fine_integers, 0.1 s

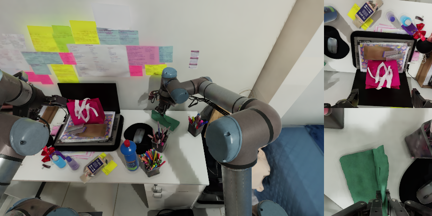R 586 -3 120, -3 9 -99, -64 76 9, 9. L 377 453 434, 50 1 -87, -4 100 -1, 88. Camera -97 45 947, 66 -4 -75, -4 -100 2
58595,-295,12021,10804,-29453,-1580,908,37668,45287,43369,-511,26167,9,8755

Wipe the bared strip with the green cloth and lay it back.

56863,-2491,12415,5484,-30638,-2219,5,37668,45287,43373,-511,26166,9,8760
